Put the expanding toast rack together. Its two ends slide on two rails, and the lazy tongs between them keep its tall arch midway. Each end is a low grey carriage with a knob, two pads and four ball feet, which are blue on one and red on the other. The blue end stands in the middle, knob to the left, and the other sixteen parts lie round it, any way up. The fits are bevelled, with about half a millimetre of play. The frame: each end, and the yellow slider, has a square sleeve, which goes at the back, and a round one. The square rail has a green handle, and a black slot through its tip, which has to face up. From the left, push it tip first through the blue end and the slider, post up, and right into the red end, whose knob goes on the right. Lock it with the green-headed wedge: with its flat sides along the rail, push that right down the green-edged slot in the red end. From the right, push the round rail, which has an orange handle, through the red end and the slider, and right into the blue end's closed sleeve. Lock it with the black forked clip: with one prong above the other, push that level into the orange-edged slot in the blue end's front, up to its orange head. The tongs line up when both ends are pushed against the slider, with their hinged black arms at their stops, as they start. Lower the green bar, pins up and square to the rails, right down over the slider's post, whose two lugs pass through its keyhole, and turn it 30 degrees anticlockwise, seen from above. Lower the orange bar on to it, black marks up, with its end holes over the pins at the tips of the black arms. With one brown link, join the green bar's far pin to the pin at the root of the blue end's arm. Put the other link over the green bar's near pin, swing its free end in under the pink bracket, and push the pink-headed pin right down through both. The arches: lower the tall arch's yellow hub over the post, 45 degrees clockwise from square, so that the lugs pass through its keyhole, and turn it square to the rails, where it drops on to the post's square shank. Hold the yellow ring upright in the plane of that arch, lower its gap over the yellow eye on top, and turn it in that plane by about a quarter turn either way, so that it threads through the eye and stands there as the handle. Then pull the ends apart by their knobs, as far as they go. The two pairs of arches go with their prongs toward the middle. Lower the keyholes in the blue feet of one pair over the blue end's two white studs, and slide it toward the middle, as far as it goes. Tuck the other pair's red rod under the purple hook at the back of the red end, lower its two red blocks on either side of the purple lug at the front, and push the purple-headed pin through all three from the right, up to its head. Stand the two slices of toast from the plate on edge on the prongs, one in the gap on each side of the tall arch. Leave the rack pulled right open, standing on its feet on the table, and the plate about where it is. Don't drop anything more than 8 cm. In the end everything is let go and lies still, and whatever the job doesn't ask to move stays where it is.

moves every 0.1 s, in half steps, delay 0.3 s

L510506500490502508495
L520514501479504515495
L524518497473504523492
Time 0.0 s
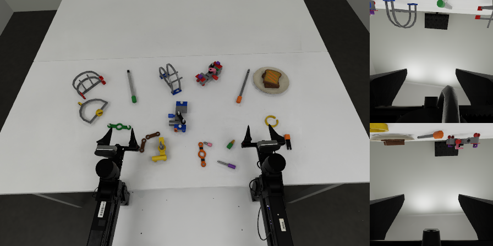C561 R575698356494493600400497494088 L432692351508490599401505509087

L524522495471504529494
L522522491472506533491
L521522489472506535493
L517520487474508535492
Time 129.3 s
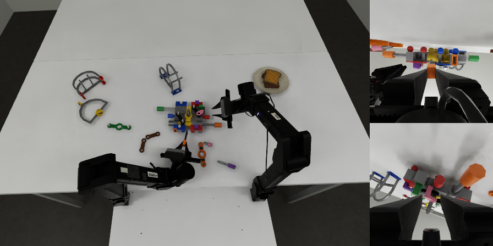C561 R529710381428567517501526403029 L492716345515523596401504515013

R500512496484504493500 L470508499506490504490
R500512496486504495500 L476506497506492504490
R500508498488502495500 L478506497506492504490
R500508498490502496500 L480506497506492502490
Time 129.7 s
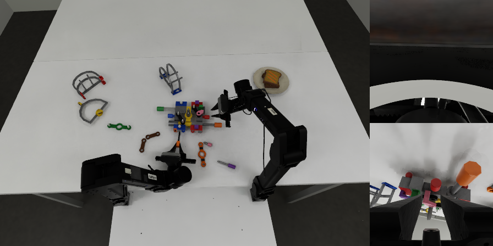C561 R528711380431571512499516401029 L487718345509520598400502509013

R500506498492502496500 L484504499504494502490
R498510496484502493500 L490500500
R498516496478504491500 L492500500
R500516494480504491500 L492500500
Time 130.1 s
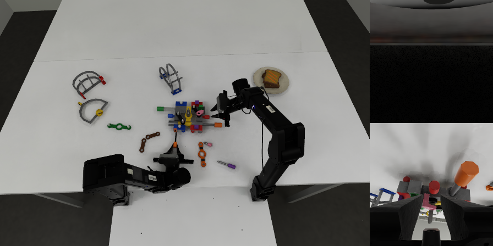C561 R528712380432573509498511401029 L485719345505517598400500506013

R502508494490502494500 L494500500
R502502496 L494498500
L494498500
L496500498
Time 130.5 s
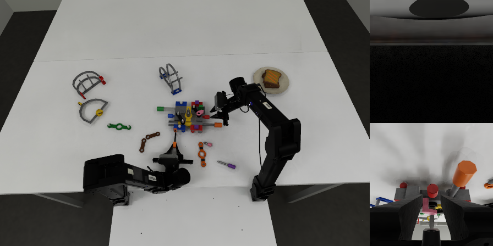C561 R528714380435576503496501400029 L484719345505517598400500506013

hold
hold
hold
hold
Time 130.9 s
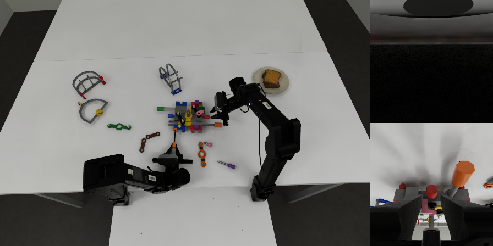C561 R528714380436577503496500400029 L484719345504517598400500505014

R490512502
R482522501
R486518501
R488514503 L500498506
R488516503 L501498512502500498490
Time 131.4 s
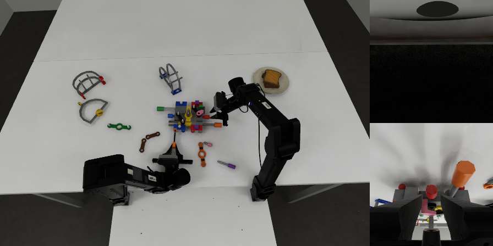C561 R526716379436577502497500400029 L484719345504517598400499505013

R490514502 L504498510
R492512502 L506500510
R492512504 L505500512
R492510502 L504502510
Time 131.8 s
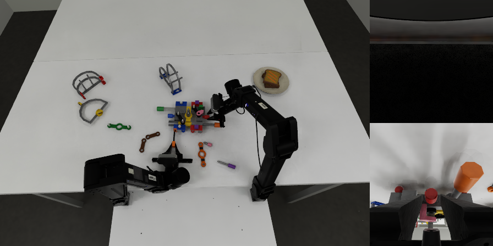C561 R524718379436577502497500400029 L483718346504515599400501503013

R498506502 L506502510
L505502512
R500504502498502502471 L503500514
R500504502498502502471 L503500516
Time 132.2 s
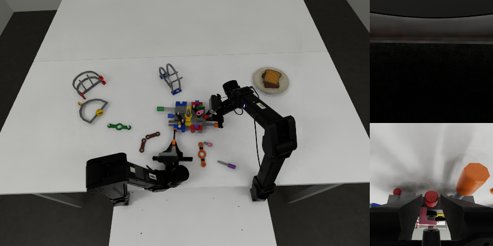C561 R523719380436577503496501400029 L484718348504515599400501504014

R500502500500502502481 L504500510
R500502500500502502481 L504500504
R500502502500502500481
hold
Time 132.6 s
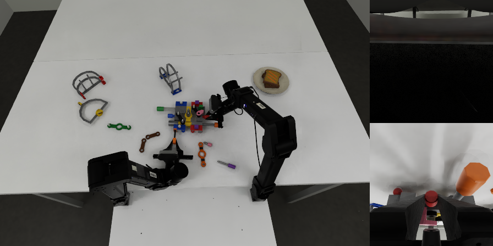C561 R523719380436577503496500400020 L484718350504516599400501504014

hold
L502500508
L501500514
L504500510500502500514
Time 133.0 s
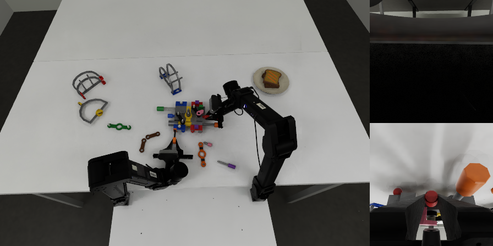C561 R523719380435576503496500400020 L484718350504516599400501504014

L504500502
L502500500
L500500500500500500492
L502500500500500500491
